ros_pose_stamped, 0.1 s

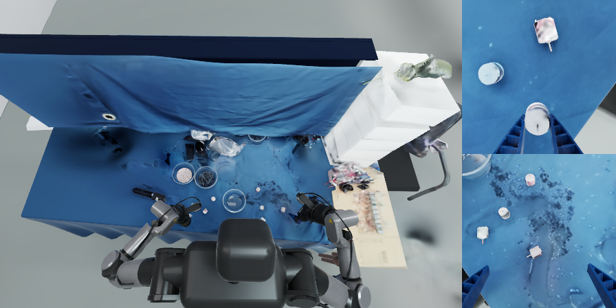R 268 -327 200, 33 37 -87, 74 -68 -1, 101. L 228 252 58, 11 -22 -97, -86 -50 2, 23. Camera 72 7 1363, 38 1 -92, 1 -100 0
right_pose: {position: {x: 0.2676, y: -0.3266, z: 0.1998}, orientation: {x: -0.884, y: -0.388, z: -0.236, w: 0.108}}
right_gripper: {position: 0.1010}
left_pose: {position: {x: 0.2285, y: 0.2517, z: 0.0582}, orientation: {x: 0.861, y: -0.494, z: 0.103, w: 0.069}}
left_gripper: {position: 0.0230}

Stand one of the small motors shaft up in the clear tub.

right_pose: {position: {x: 0.2678, y: -0.3266, z: 0.2000}, orientation: {x: -0.884, y: -0.388, z: -0.236, w: 0.107}}
left_pose: {position: {x: 0.2416, y: 0.2305, z: 0.0865}, orientation: {x: 0.859, y: -0.493, z: 0.115, w: 0.078}}
left_gripper: {position: 0.0121}
